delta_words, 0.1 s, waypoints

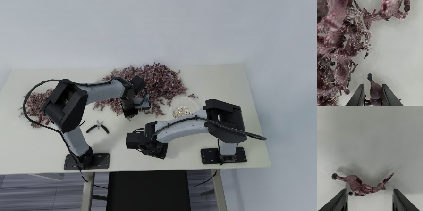R -23 819 201, 2 100 0, 97 -2 -24, 47. L -149 824 401, -1 100 0, 31 0 -95, 19. Camera 837, -1 88 48, 100 1 0

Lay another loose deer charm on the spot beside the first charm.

R right 2 up 74 away 5 ccw 12 close 1 L down 2 near 1 ccw 1 close 3
